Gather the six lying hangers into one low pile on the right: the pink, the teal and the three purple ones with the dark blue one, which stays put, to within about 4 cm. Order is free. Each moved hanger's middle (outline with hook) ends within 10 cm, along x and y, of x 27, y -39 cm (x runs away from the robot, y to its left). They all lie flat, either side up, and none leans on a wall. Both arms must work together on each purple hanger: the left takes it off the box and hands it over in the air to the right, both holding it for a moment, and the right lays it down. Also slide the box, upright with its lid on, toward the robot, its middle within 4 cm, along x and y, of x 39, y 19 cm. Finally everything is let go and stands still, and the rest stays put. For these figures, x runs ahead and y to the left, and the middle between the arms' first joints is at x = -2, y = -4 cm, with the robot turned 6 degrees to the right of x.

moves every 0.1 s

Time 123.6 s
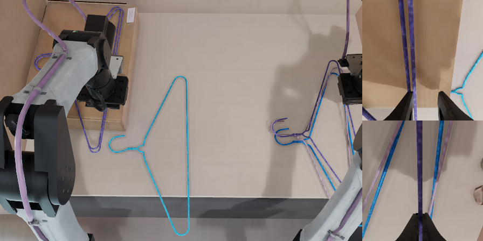C568 R610699343502600501600498504003 L461687334499600501600501493024

R499527497497499503498 L498512495496500500500
R499524496497499503498 L499507497
R499522497497499502498 L499506497
R499521497497499502498 L499505497
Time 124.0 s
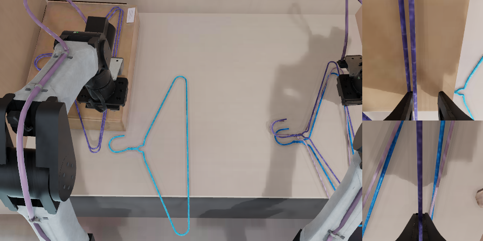C568 R610700343502600502600498504003 L460688334499600499600501493024

R499522496497499503498 L499505497
R499521496497499503498 L499505497
R498519496497499503498 L499505497
R498512497 L499505497
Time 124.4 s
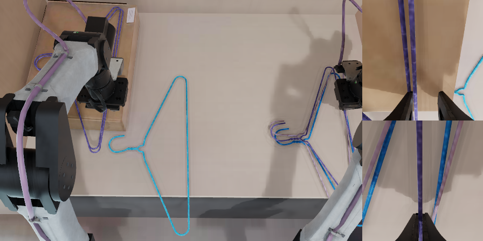C568 R610705342501600498600499504003 L460688334499600499600501493024

R499503500 L499505497
R499499502 L499505497
R499498502 L499505497
R499498502 L499505497
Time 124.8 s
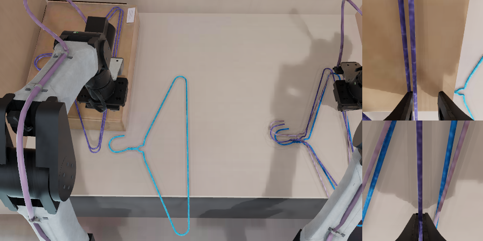C568 R610705342500600499600500505003 L460688334499600499600501493024

R500498501 L499505497
R500498501 L499505497
R500498501 L499505497
R501498501 L499505497
L499505497
L499505497
R501498501 L499505497
R500498501500500499534 L499504497498500500476
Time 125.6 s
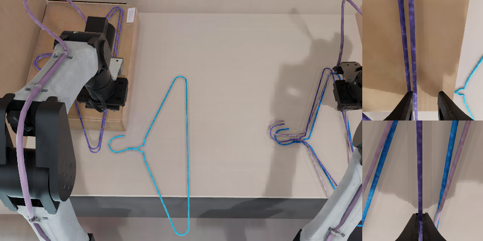C568 R609705342499600499600501505008 L460688334498600499600502493017

R501498501500500499534 L499504497498500500476
R501498501500500499523 L503504497498500498491
R500498501 L505503497
R500490500 L505503497
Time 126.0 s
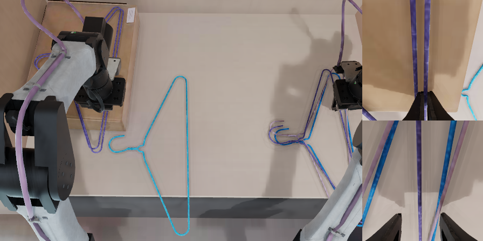C568 R610705342499600499600501505036 L459688334498600499600502494003

R500482499 L504503497
R494467500 L505494497
R487454500500502499500 L504484497
R473449500501507499500 L509469494498502499498
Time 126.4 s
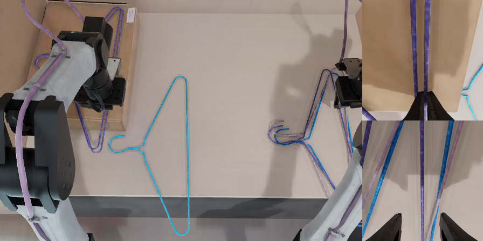C568 R608699342499600497600501504036 L459688334498600499600502494003

R459449501502512499500 L515454490498504499498
R452457500501514499500 L523457484499509499498
R451466498500515499500 L530463482502515499498
R461478493498514500500 L529468484504516499498
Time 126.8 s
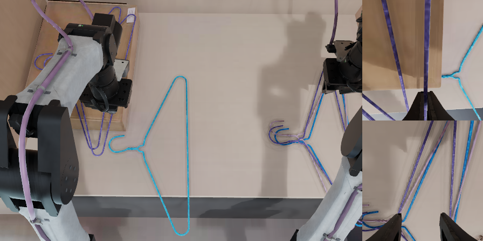C568 R595686345500600500600500496036 L464683329498600492599501485003

R464482491498515500500 L531471482505517499498
R463481492498515500500 L533474482506517498498
R466480493499513500500 L531476484507516498498
R462478494500513499500 L534476484507517498498
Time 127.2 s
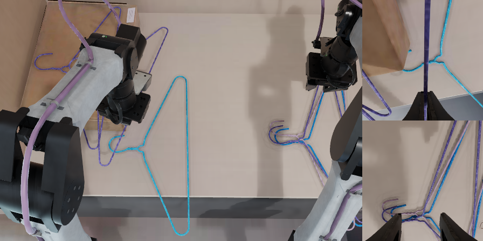C568 R584682345499600498599500486036 L473682322497599490595500468003

R461478495501514499500 L535476485508517498498
R465479495501513499500 L532476488508516497498
R463481494501513499500 L534477487508516497498
R461481494501514499500 L534477487509517497498
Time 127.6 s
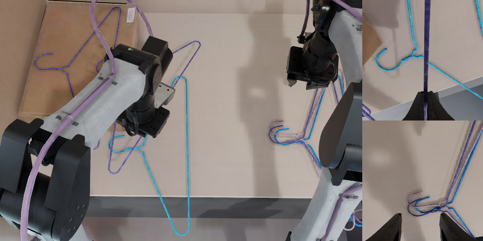C568 R572678345500600498597500477036 L483682315495599491587500452003

R465482495501514499500 L532478487508515497498
R462482495501514499500 L529478490508513496498
R462481496502515499500 L524478494508511496498
R466482497503514499500 L519478496508509496498
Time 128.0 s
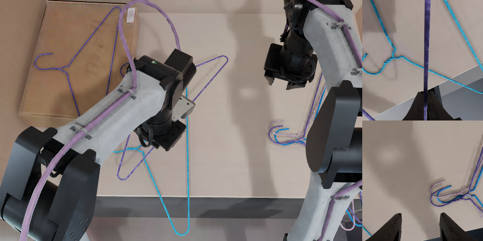C568 R559676344500600496594499467036 L490682309494599491580499440003

R463482497503514499500 L514478500508505496498
R461482497503515499500 L510478503508503496498
R464482498504514499500 L507478505508501496498
R462484497503514500500 L506478505508501496498
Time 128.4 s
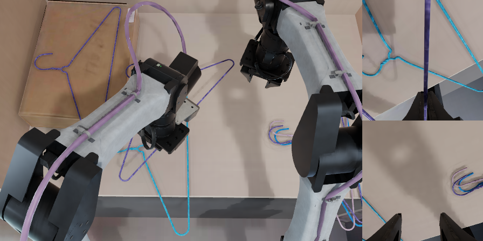C568 R547673344500600497591498458036 L491682308494599491578499437004

R461487496502515500500 L506478505508501496498
R466488497502514500500 L506478505508501496498
R462490496501514500500 L506480505507501496498
R462494495500514499500 L504486504505501497498
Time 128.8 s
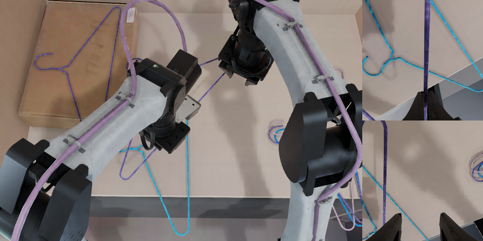C568 R535669344500600500586500449036 L492678309497600496578500437003

R464497495499514499500 L503492504503500498498
R469508495498512499500 L502496503
R477516495498511498500 L502498503
R483518497498510498500 L501498502
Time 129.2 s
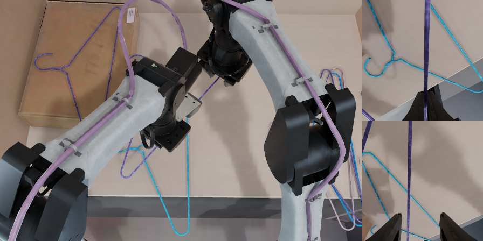C568 R525669343500600500581500442036 L493676309498600498577500437003

R485518498499508498500
R489516499499507499500
R493517500499505499500
R497518500499503499500
